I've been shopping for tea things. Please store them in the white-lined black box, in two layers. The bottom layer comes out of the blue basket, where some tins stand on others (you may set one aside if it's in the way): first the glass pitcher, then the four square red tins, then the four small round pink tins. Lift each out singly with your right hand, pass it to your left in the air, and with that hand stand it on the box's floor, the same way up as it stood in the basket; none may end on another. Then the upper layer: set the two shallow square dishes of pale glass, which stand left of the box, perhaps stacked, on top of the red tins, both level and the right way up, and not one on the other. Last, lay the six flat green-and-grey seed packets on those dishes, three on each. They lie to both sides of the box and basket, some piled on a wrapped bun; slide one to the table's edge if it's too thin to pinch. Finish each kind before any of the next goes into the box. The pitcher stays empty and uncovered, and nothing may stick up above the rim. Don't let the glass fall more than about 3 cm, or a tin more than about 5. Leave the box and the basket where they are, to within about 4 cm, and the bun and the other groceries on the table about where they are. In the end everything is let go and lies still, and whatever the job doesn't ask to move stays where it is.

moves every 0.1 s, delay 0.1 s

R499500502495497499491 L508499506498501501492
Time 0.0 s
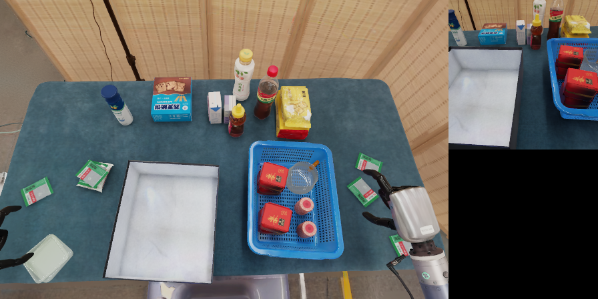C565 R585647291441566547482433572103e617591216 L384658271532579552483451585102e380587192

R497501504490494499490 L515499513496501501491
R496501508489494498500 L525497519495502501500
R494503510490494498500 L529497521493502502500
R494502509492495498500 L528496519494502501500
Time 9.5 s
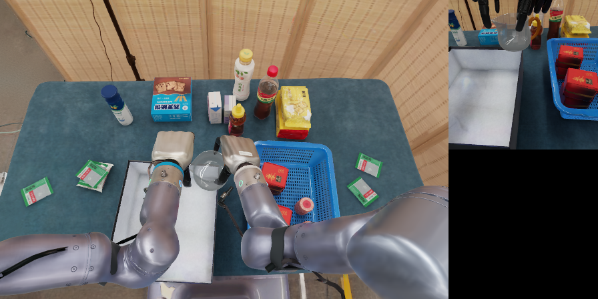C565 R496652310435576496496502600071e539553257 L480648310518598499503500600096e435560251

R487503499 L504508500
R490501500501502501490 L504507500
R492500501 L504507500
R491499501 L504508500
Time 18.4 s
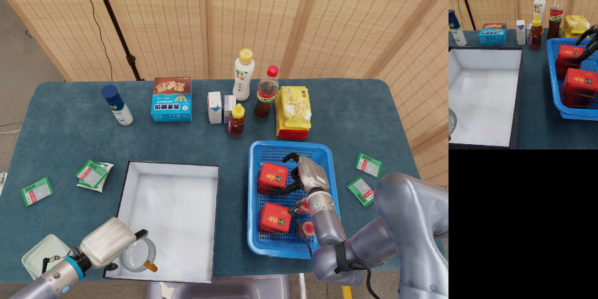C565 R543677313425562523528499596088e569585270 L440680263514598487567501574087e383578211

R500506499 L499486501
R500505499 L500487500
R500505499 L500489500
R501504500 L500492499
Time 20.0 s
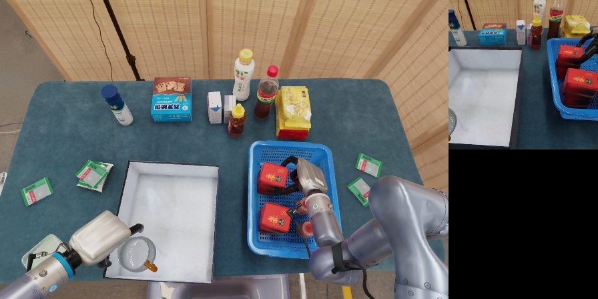C565 R544680312425562523528499596069e569588270 L441668267512599488565501576087e387566211

R500490500500500500460 L513489529501493502500
R499488502500500500460 L515490526500493501500
R498481503 L518490524499492500500
R497474502501499500490 L519488528500492501500
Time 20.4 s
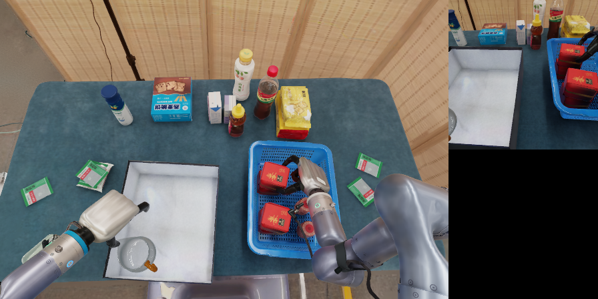C565 R544677312425563522528501596069e570583269 L445664278509599490557503582087e391564220

R497471503 L521487528501492501500
R487472501501497500490 L521488527502492502500
R477472500501496500490 L523489526501491502500
R471471500501495501490 L524488526501492502500
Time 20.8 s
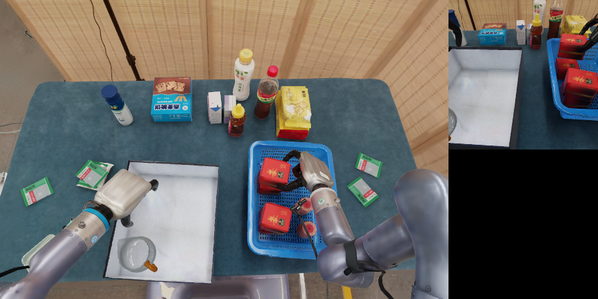C565 R539666311425563519525500597069e569574268 L453659290508599493546503589087e402559232

R482481500501497501490 L516492516501496501500
R479490500501498500490 L515493515501495501500
R471494498501498500490 L518493519501492502500
R459491498501496501490 L526488525502492503500
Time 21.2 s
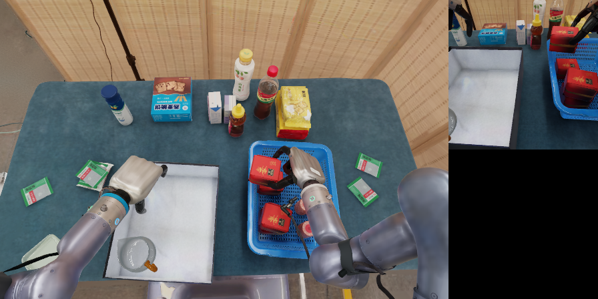C565 R530661311424563517521500598069e564569267 L459655297506600495537503593087e414556240

R474494499501497500490 L517493515501495502500
R475496500501498501490 L519494514501494502500
R470499501501498500490 L522495518501491503500
R461498500501496501490 L530492521502492503500
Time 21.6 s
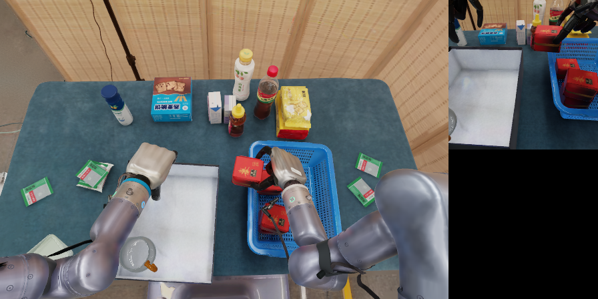C565 R518661310424563514518500598069e556570268 L467653305502600496527503596087e429554246

R462498500501497501490 L531497517502492502500
R463499500501497500490 L532501515502492502500
R474499500 L522502509501495502500
R479499501 L519506505500496501500
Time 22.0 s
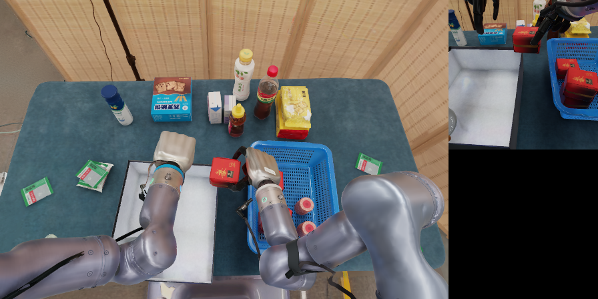C565 R505661309423563510513500599069e548571269 L478652310499600498517502599087e445556249

R480500502500499500490 L517509504500496501500
R481498501 L515508501
R485498502 L509508500
R486499502501499500490 L507510500
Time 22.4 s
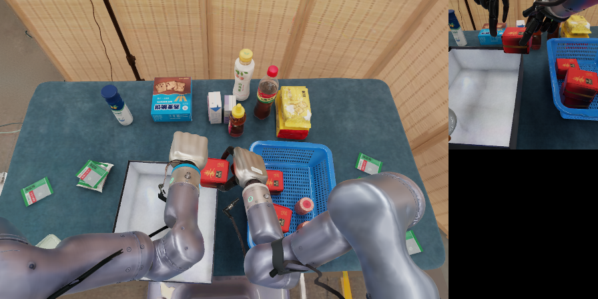C565 R499661310423563510513500599069e544572268 L483655311498600498513502599087e452559251

R486498501 L507510500
R489498501 L506508500
R490498502 L504506500
R490498502 L504506500
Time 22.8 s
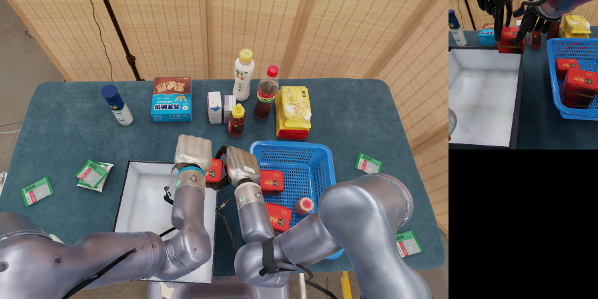C565 R495661310423563509511500599069e541573268 L485659311498600498513502599087e454562252

R493498501 L503504500
R493498501 L503504500
R492498502 L504505501
R493497502 L504505501
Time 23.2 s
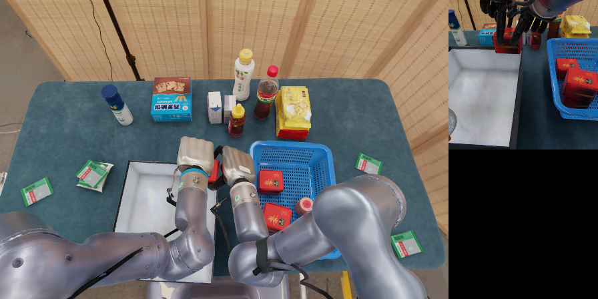C565 R493662310423563509511500599069e540573268 L486661311498600498513502599087e456564252

R495498501 L502502500
R498498501
R498498501
R498498501
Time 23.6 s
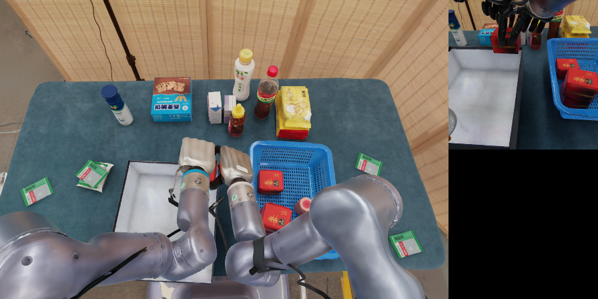C565 R492662310423563509511500599069e539573268 L486661311498600498513502599087e456564252

R498498501
R499498501
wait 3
L500500500500499500460
L500500500500499500460
